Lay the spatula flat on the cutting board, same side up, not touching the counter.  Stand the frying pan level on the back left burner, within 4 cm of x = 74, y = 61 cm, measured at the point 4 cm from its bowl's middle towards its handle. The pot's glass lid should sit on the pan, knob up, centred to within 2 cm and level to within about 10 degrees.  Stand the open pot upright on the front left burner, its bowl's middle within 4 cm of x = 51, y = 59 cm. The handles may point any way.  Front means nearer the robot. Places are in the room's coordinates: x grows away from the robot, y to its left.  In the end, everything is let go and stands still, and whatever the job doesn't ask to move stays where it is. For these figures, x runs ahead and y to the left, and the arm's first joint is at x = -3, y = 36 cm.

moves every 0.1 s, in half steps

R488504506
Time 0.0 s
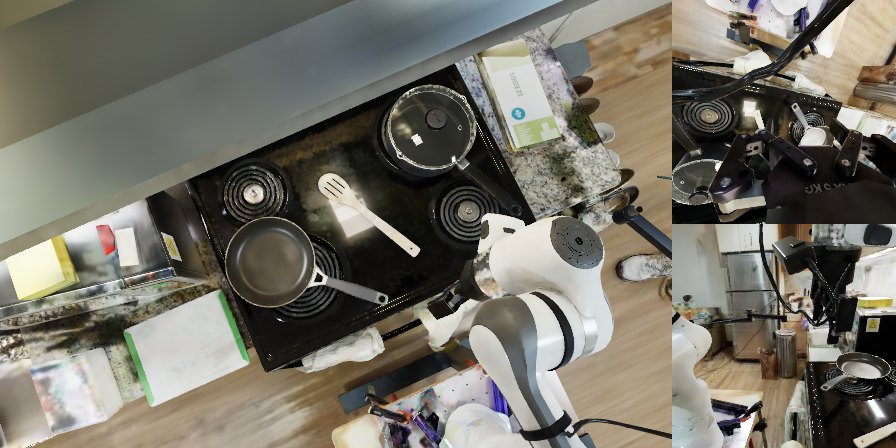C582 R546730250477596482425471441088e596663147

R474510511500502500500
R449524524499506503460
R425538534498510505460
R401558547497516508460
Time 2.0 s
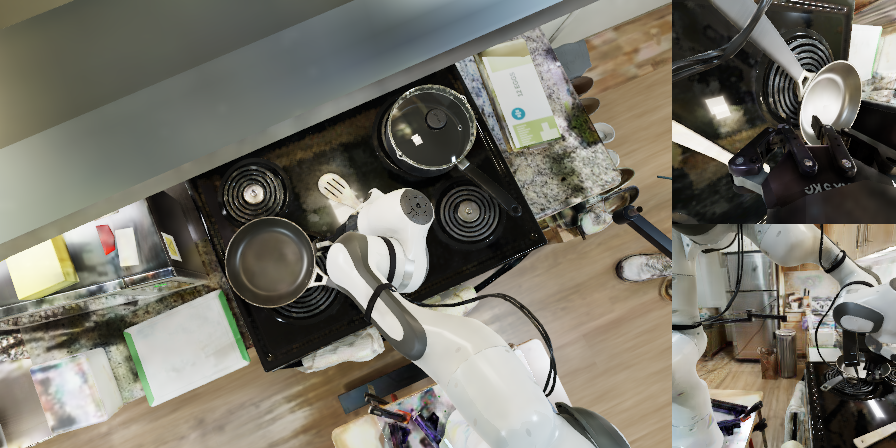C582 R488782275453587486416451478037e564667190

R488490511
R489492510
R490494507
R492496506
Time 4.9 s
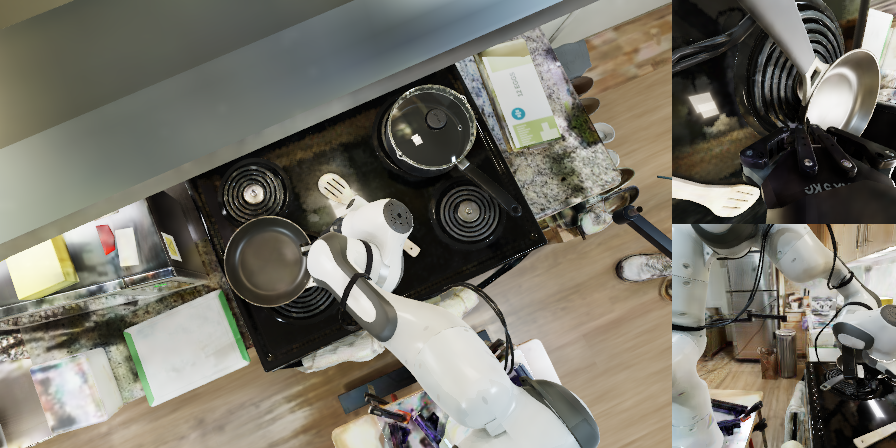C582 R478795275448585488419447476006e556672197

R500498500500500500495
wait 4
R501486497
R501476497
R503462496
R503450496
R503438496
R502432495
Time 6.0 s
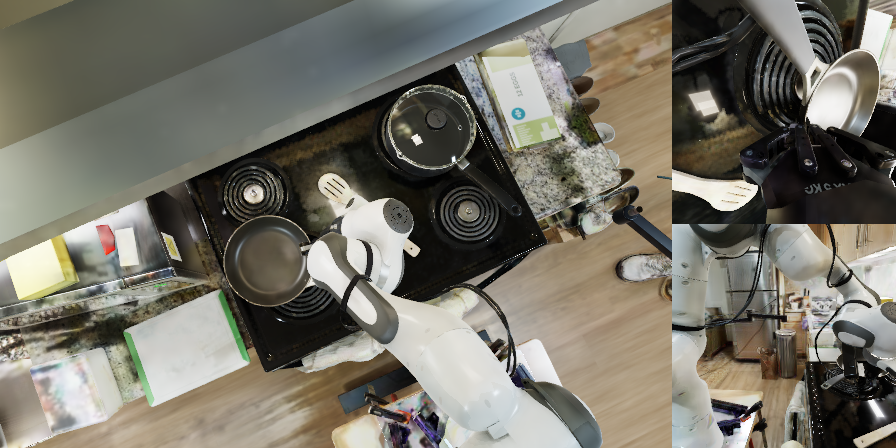C582 R477793275448585489419447475006e557671196

R503440494
R503452489
R504464487494502501495
R506470486493502499496
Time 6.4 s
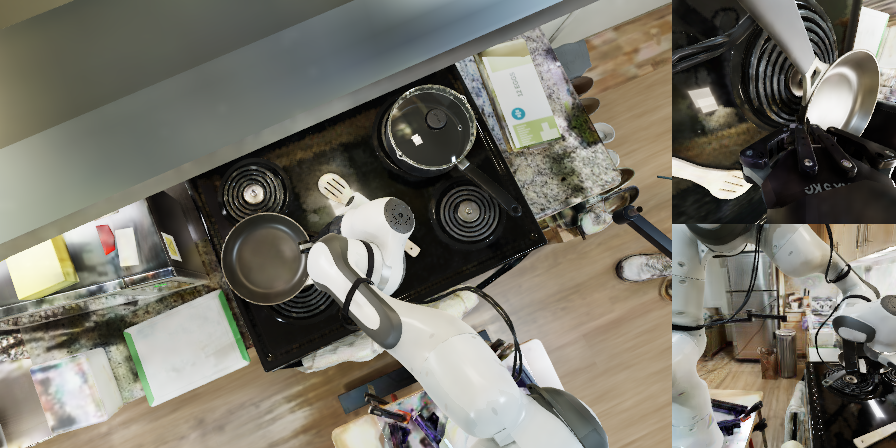C582 R477790276448585490419447474006e558670195

R506472486493502499496
R506472486493502499496
R505474488
R507478492
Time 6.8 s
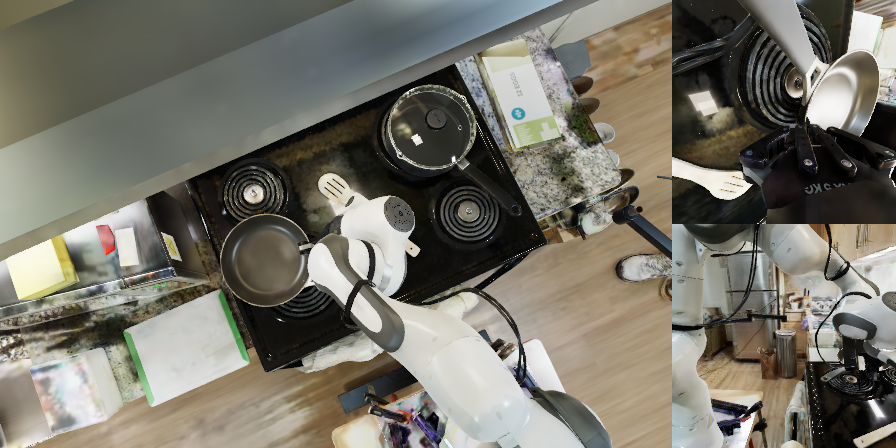C582 R477788275448585489419447476006e559670194

R506488495
R505498497
R503506496
R501508497
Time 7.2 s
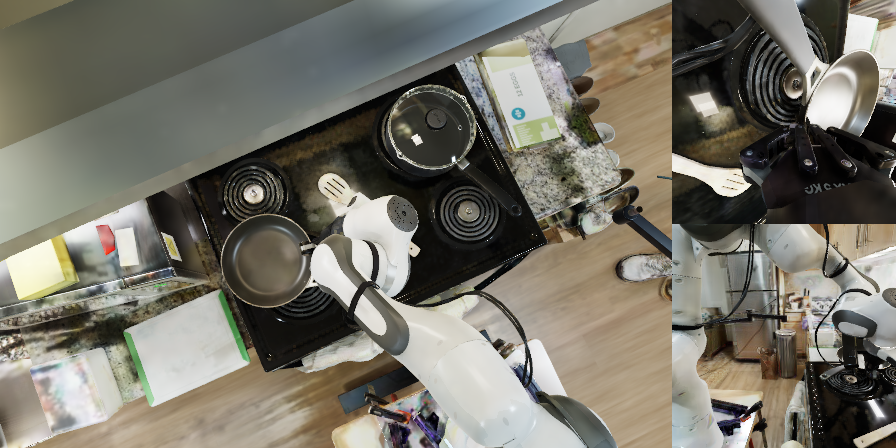C582 R478786274448584488419446477006e560669193

R498506501
R496502502
R496502505
R496502505
R498502505
R498502505
R498502505
R493494517
R489486531502498499495
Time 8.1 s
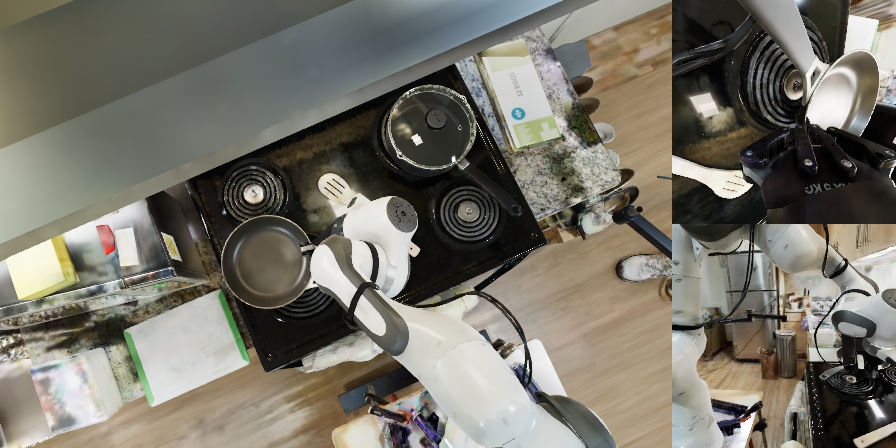C582 R478786274448585488419447477006e560669193

R475482560502496499496
R463482585499494498496
R449488614498490496496
R439498638497488495495
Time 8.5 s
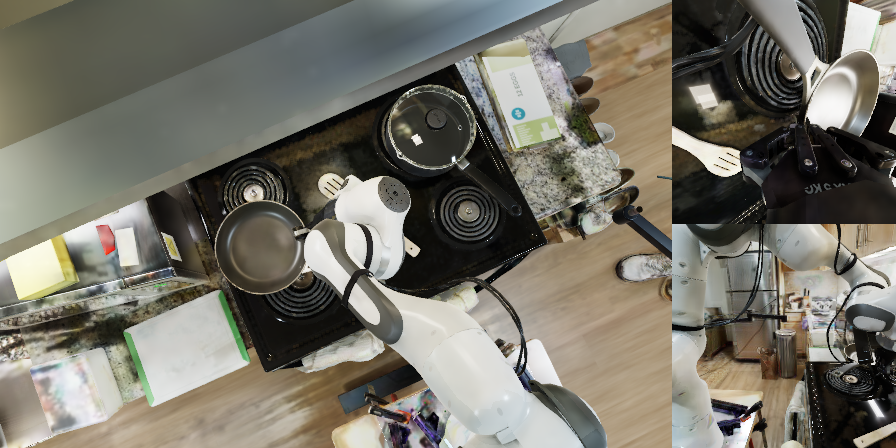C582 R474781285450586488419448472006e557673198

R434510654495486496496
R429520663495484494496
R431534662495484494495
R432542659495486496496
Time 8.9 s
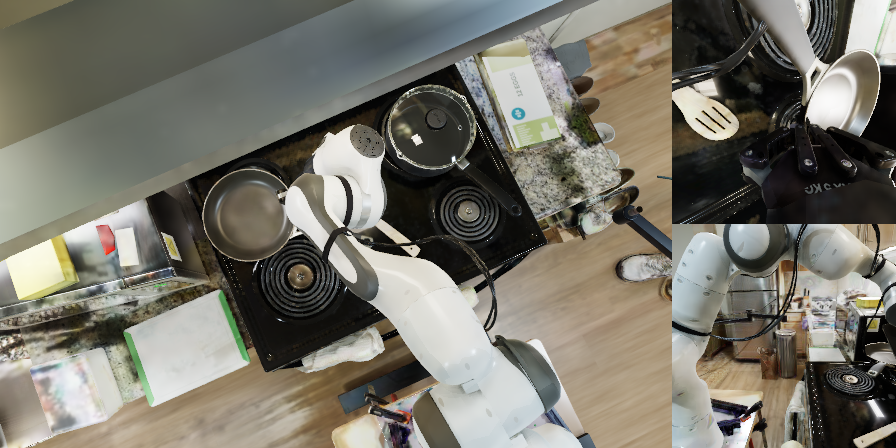C582 R466781305454587484419451467006e548686212

R441552634496490497495
R448554613497492499496
R462548578498494501496
R475546547
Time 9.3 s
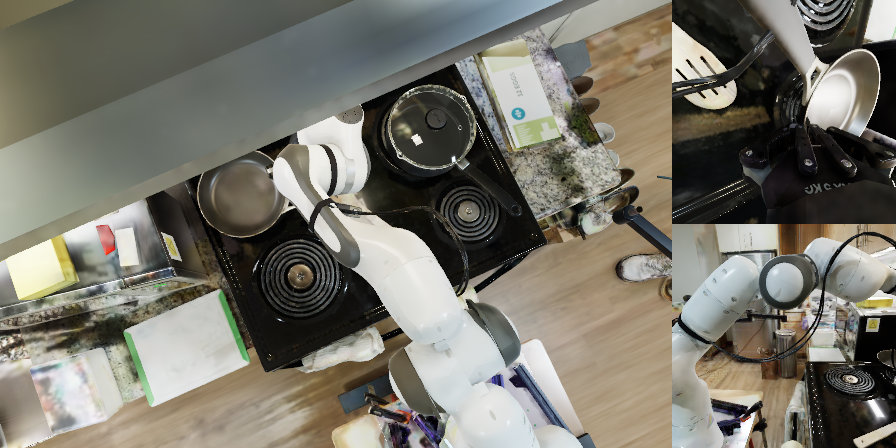C582 R460789319456588483420453463006e543704224

R486542525
R494536514495500503495
R497528508496500505495
R499522507496500505495
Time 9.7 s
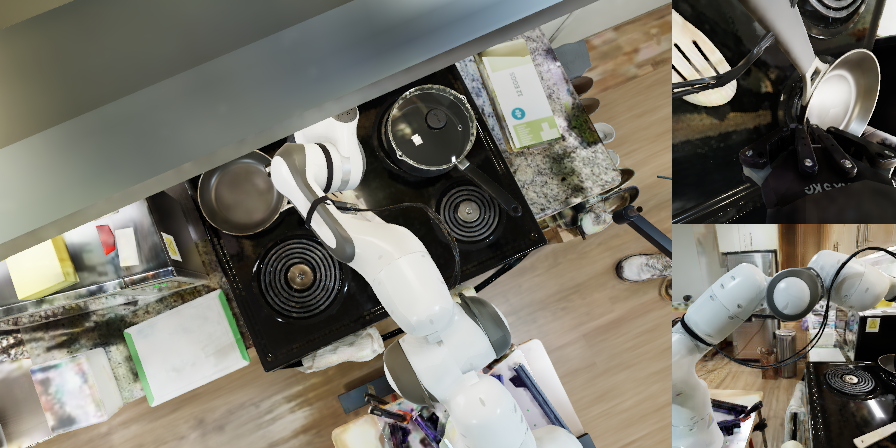C582 R459794320457589483420454463006e541709227

R499514507496500505496
R497512508496500505495
R499512507496500505495
R499512507496500505495
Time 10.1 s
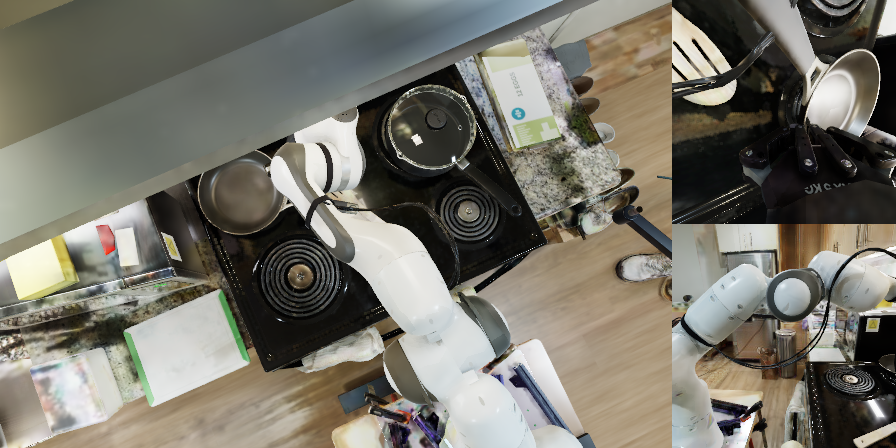C582 R459794321457589483420454463006e541710227

R500512504496500505496
R500514504496500505495
R500512504496500505495
R500510504
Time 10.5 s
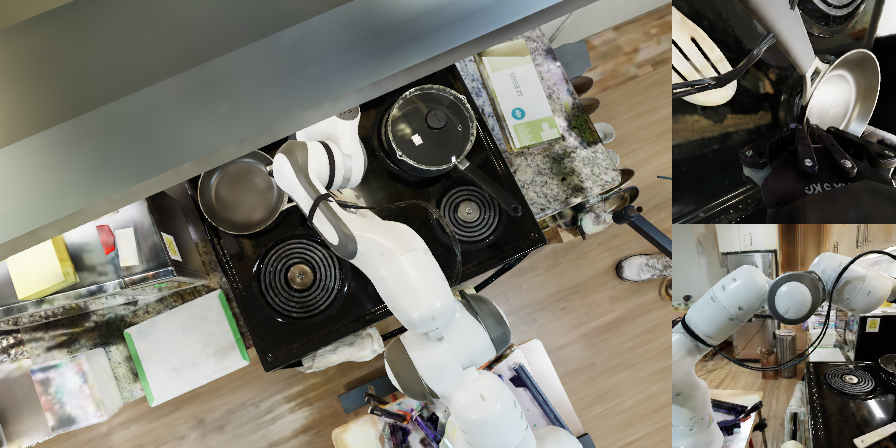C582 R459795321456588481420452463006e542711228

R499508503
R498506501
R497506499
R497506499
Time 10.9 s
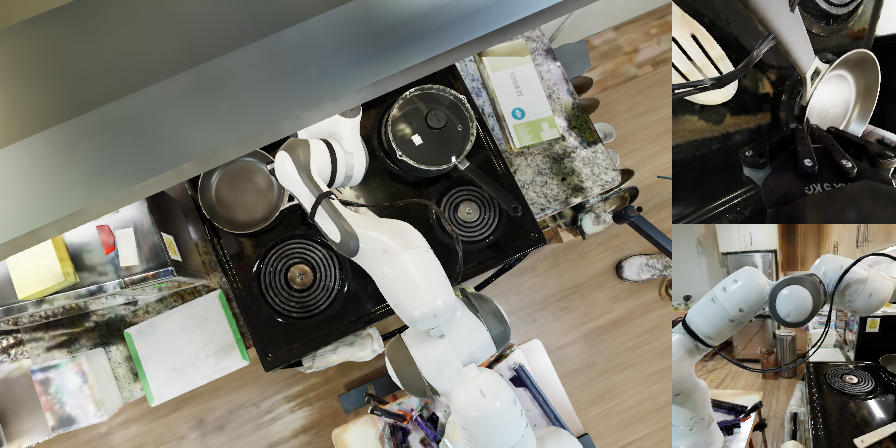C582 R459795321455587481421451464006e542712229

R499506498
R499506498
R499506498
R499506498
R499506498
R499506498
R499506498
R499506498
R499506498
R499506498
R499506498
R499506498
R499506498502500499531
R500506500502500499531
R500504500502500499529
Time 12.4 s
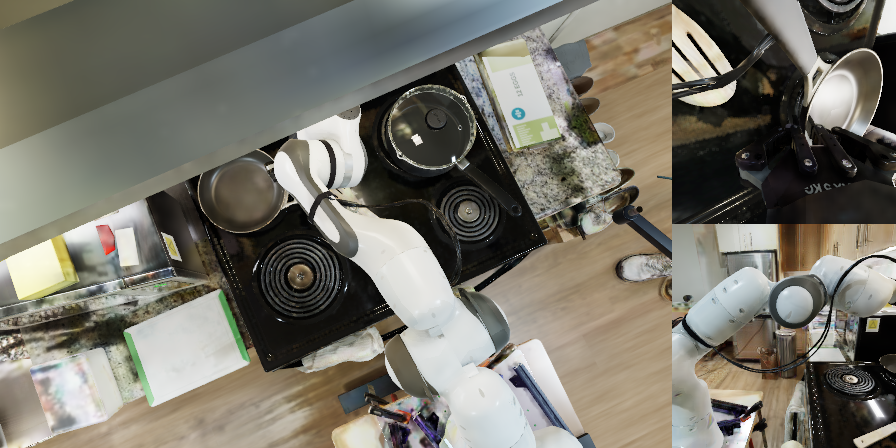C582 R458797321455587481421451464021e542713229

R503498501500500500519
R505488502500500500510
R506486503
R505486502
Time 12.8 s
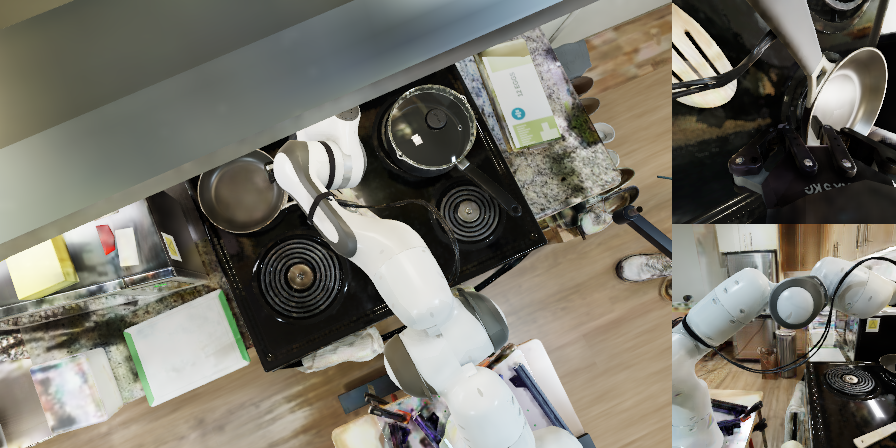C582 R458798321455587481420451464036e542713229

R502486499
R501488497
R503492496
R502498495
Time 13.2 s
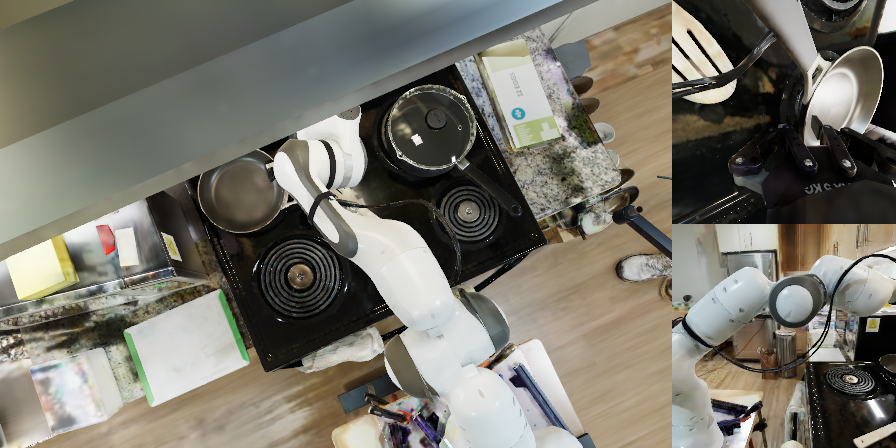C582 R458796322455587482420451464036e542712229

R502502495
R503502494
R511488499
R517472502
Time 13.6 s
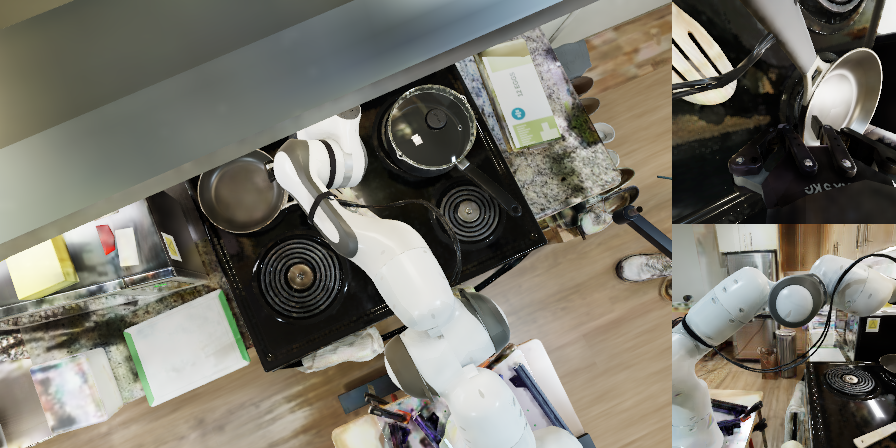C582 R459795321455587481421451464036e542712228

R535440511
R548414518502500499500
R576392524507498496540
R598380528511498492540
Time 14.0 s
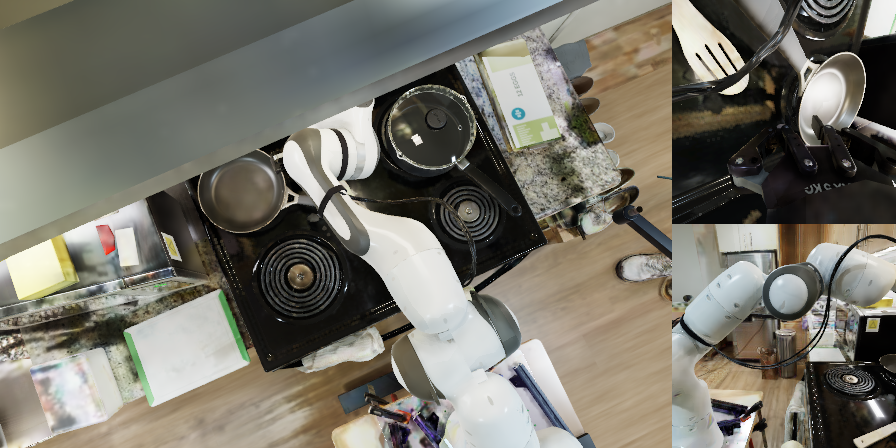C582 R465783325455588483421452463043e545707228

R624388526516496487540
R640400522519494484537
R651416516522494482528
R653428513524492481519
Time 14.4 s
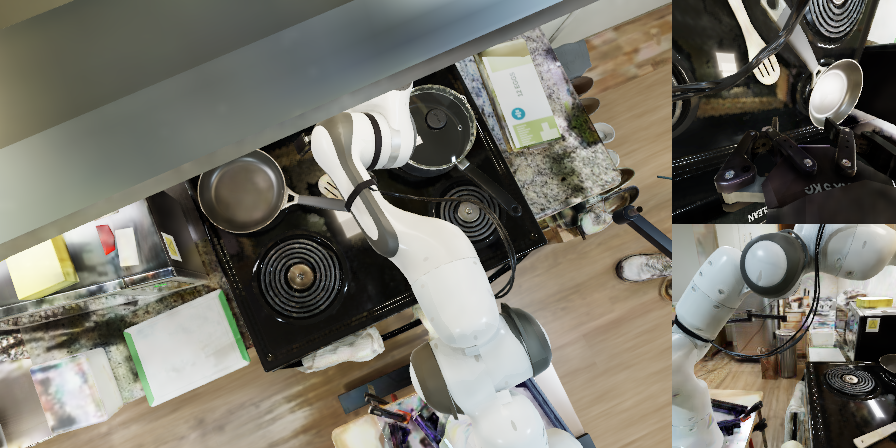C582 R482768331459591490419459458074e551697224

R657440511526492480510
R656446514527492479500
R656452518527492479500
R656456518529492478500
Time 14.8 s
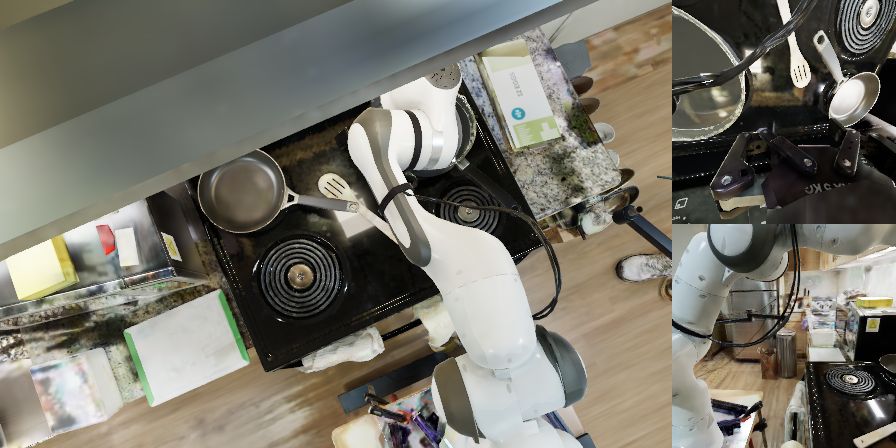C582 R509757335469595501417474451085e559684217

R658460522530492480500
R658464522530492480500
R657472524528492481500
R659478528526492480500
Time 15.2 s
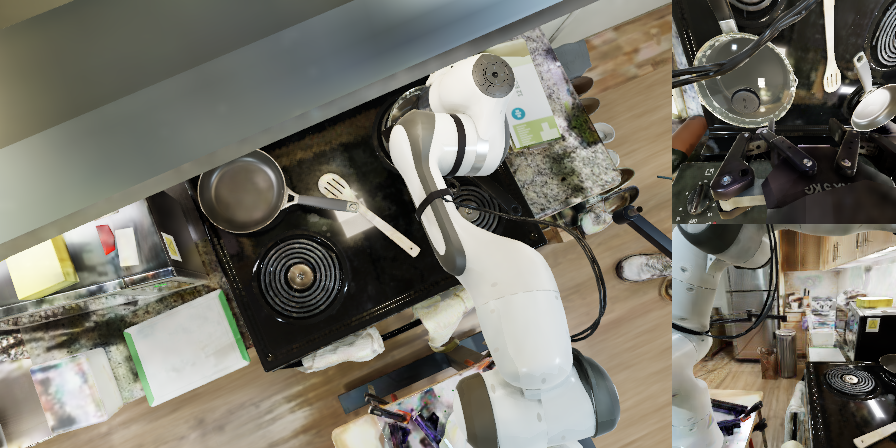C582 R530751338476596512417486447085e564678211

R639496529521494484500
R620512532519494485500
R578530529514494488500
R543542527512494489500
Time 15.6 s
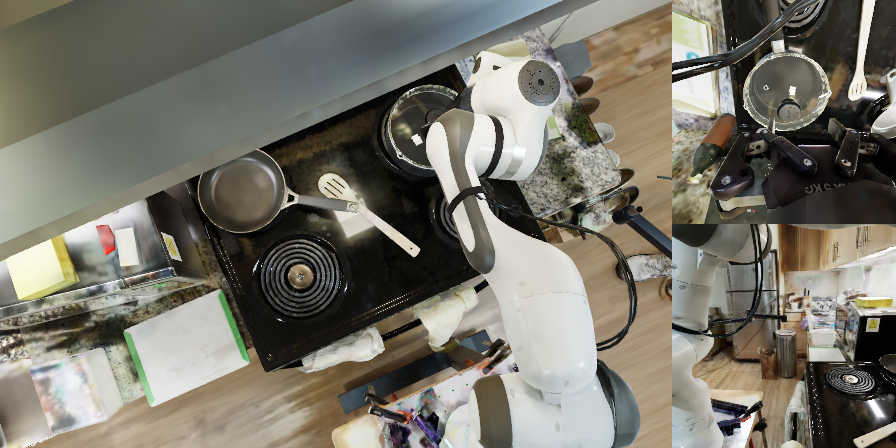C582 R552752342481596519417494445085e569676210

R516532521509496491500
R501520520509496491500
R499508519508496494500
R496504518508496494500
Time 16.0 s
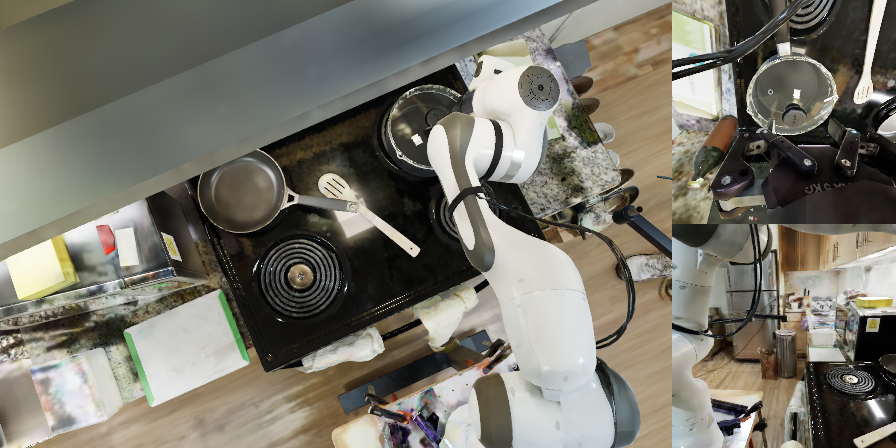C582 R553755342482596520417496444085e569676210

R496502518508496494500
R496502518506496495500
R496504513504498495500
R498504510
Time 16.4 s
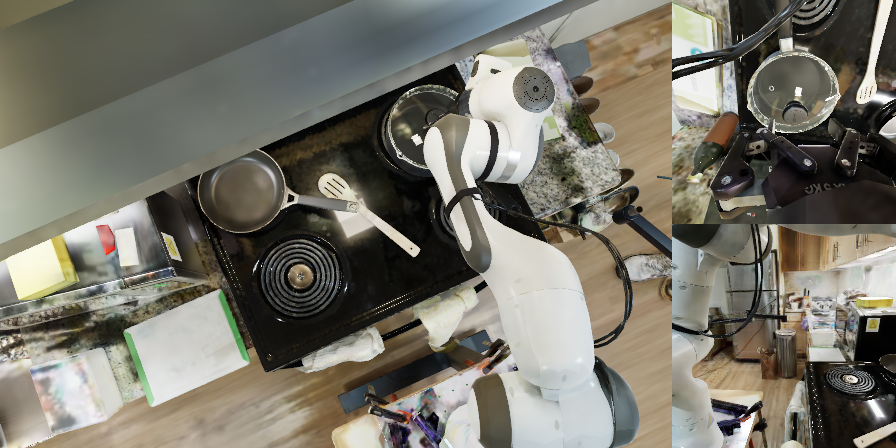C582 R552755344483596521418498443085e569676210

R502502508
R503500505
R504498503
R502498504
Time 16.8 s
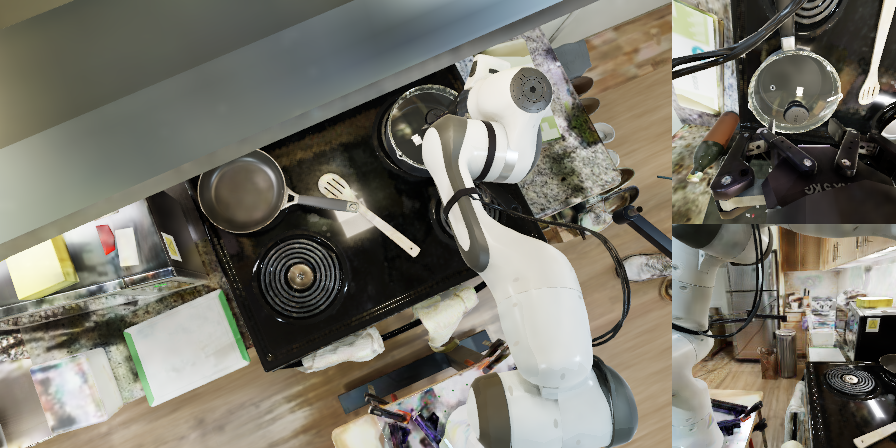C582 R552755344484596522418500443085e569676210

R502498504
hold
hold
hold
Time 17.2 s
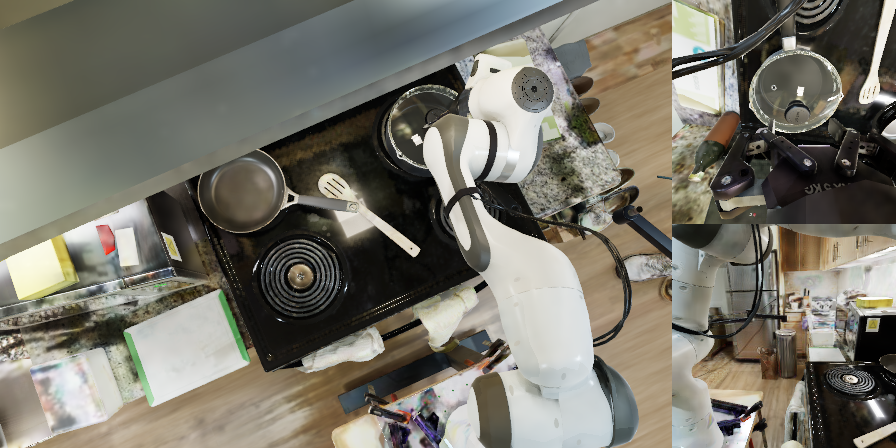C582 R553755345484596522418500443085e569676210

hold
hold
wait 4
R497514504
R494530510500500500500
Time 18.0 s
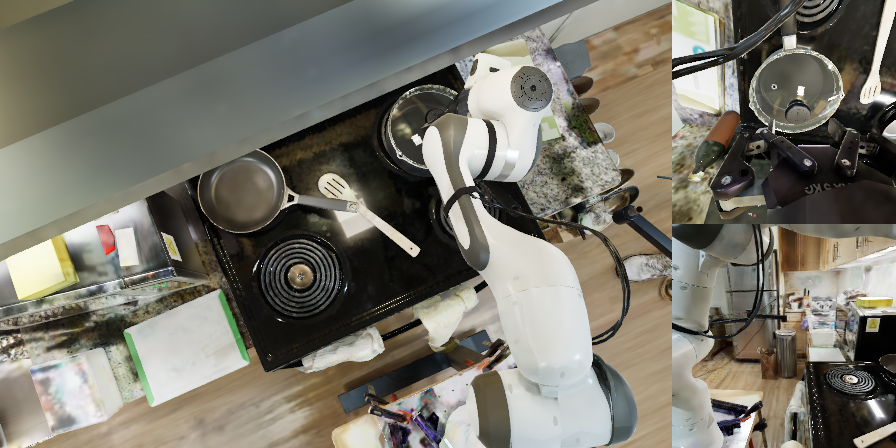C582 R553756345484596522418500443085e569677211

R489552517
R486568525
R486564525
R488554524
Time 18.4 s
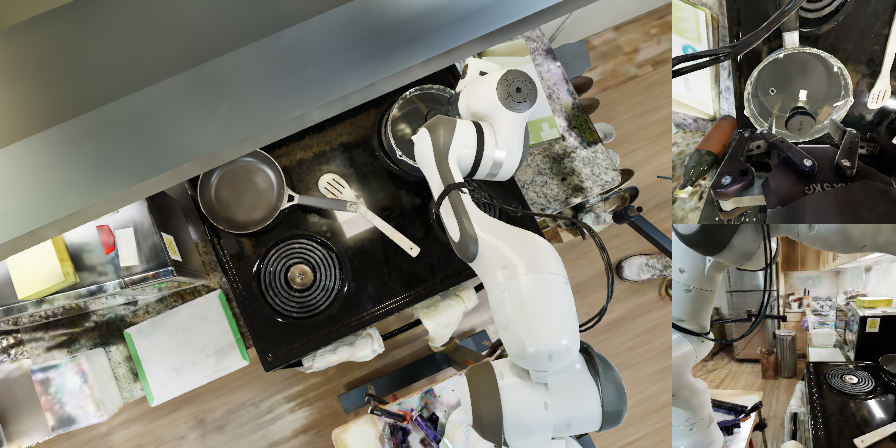C582 R551765347486597521418500443085e567679214

R491530518505500504500
R493510513505500504500
R494496510505500506460
R493492508505500506460
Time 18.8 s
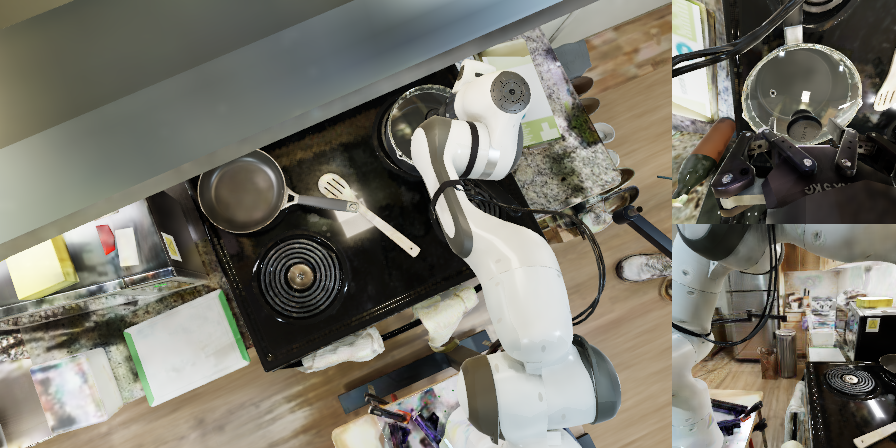C582 R551768348486597521418501443077e567681216

R492494506505500504460
R493496504505500504460
R495498503504498503460
R498498501504498503460
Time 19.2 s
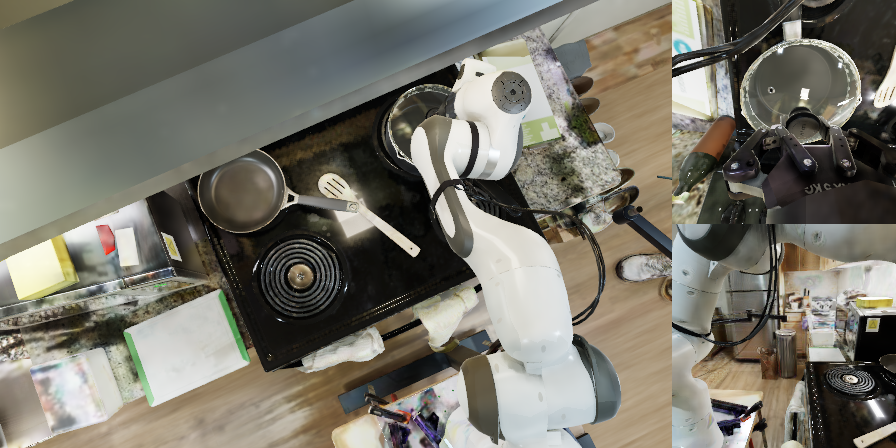C582 R550768349485596522417500444053e567681216

R500498500503498501460
R500498500501498502460
R501498497501498502460
hold
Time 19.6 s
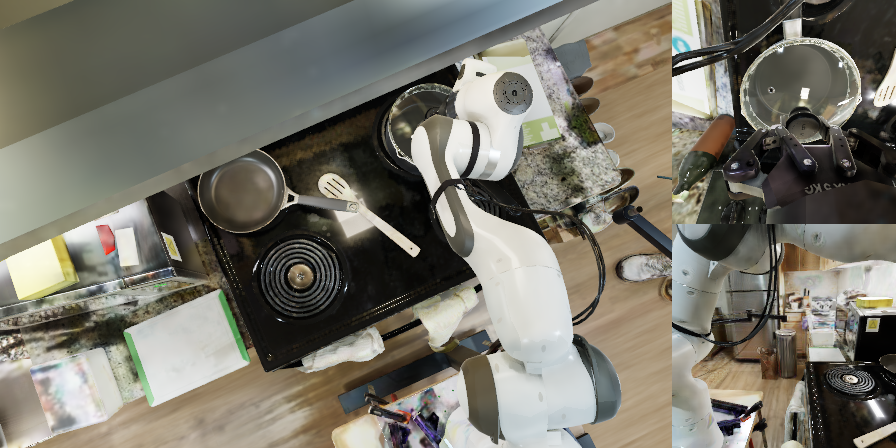C582 R550768349484596523418500443053e567681216

hold
R503500496
R502498495
R503488485
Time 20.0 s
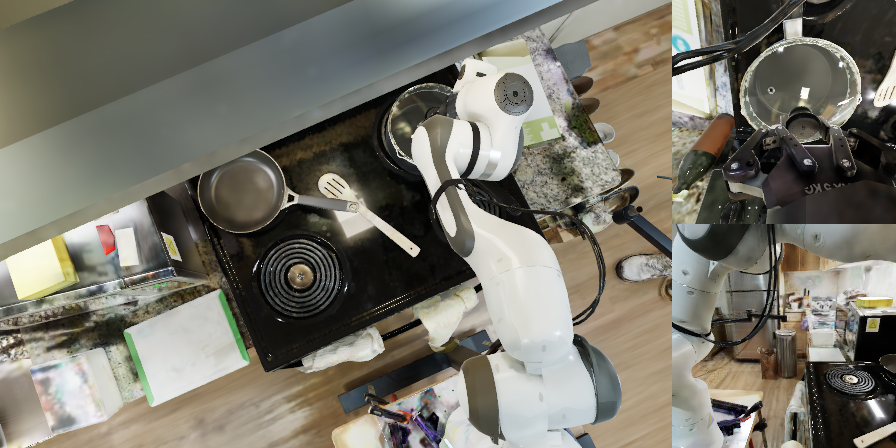C582 R550768349484596523418500443053e567681216

R506480472
R506462468
R504446469
R502426474
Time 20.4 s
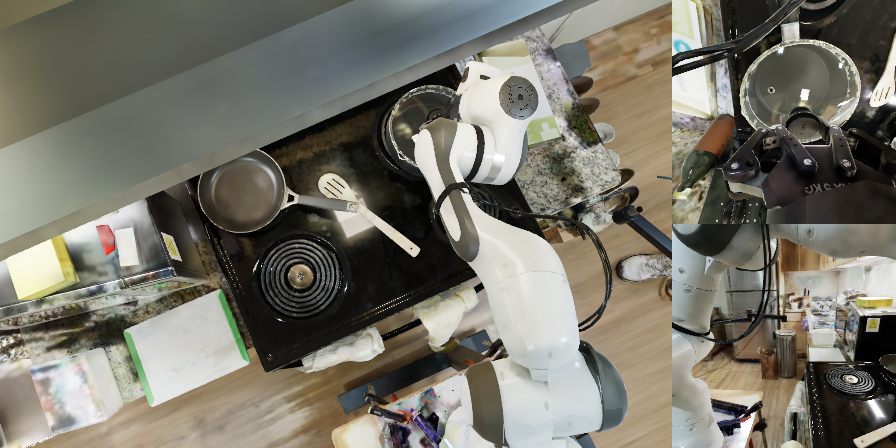C582 R551765347483596524418499443053e568679214

R501414477
R497414481
R494418485495500496490
R467436488496502493490
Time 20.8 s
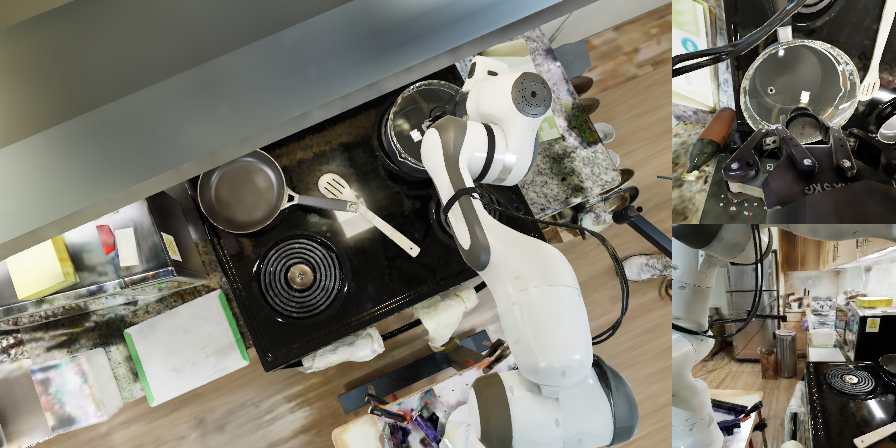C582 R550755345480595524419498442053e569676210

R442450492496502493490
R403468483495504491490
R373478473496504493490
R376482470496506493490
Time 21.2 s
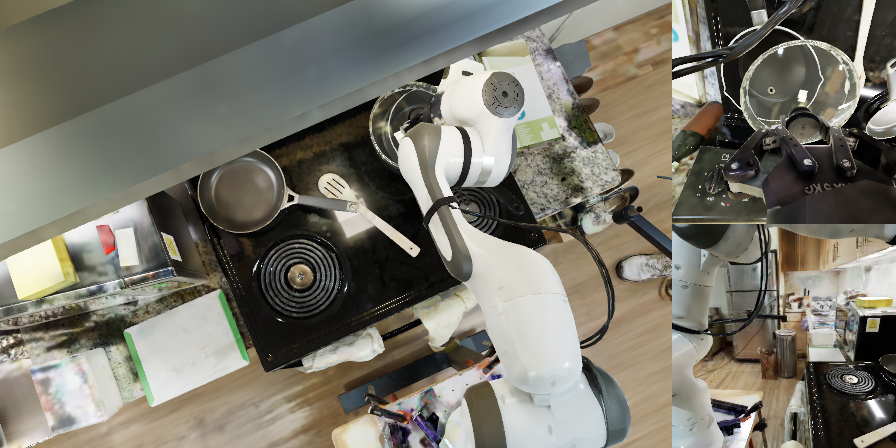C582 R535753342480595523419498441053e566676209

R389480472498506492490
R436480486499506494490
R476478497501508493490
R504476507502508495490
